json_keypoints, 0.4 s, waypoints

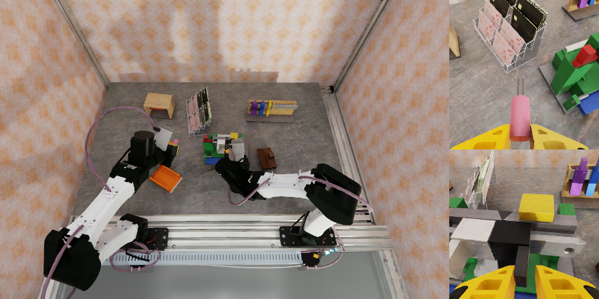R 292 -34 134, 92 7 -38, 7 -100 -2, 15. L 295 191 174, 73 -36 -58, -44 -90 1, 14. Camera -164 10 953, 49 -1 -87, -1 -100 1
{"right": {"points": [181.0, -42.9, 179.9, 290.3, -16.9, 134.4, 292.7, -51.5, 133.7]}, "left": {"points": [207.5, 234.6, 244.2, 287.5, 176.2, 174.4, 302.3, 206.6, 174.1]}}

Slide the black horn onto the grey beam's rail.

{"right": {"points": [169.2, -43.7, 179.3, 278.8, -17.4, 132.9, 280.8, -59.6, 132.8]}, "left": {"points": [207.4, 234.4, 244.1, 288.1, 177.5, 174.2, 301.5, 204.8, 174.0]}}
